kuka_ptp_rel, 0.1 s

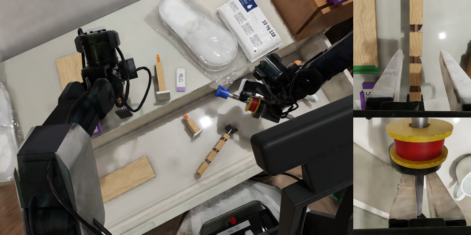R joints 23 117 -60 -1 -11 -29, 313 -192 -31, 1 1 -100, 72 -70 0, 14. L joints -21 115 -105 13 17 -2, 538 168 108, 50 -6 -86, -13 -99 0, 44. Camera 251 119 762, 17 -7 -98, -40 -92 0

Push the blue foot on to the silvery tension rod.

R: PTP_REL {A1 -0.40, A2 1.78, A3 -0.20, A4 -1.28, A5 0.14, A6 -0.34}
R: GRIP(0.0)
L: GRIP(43.6)
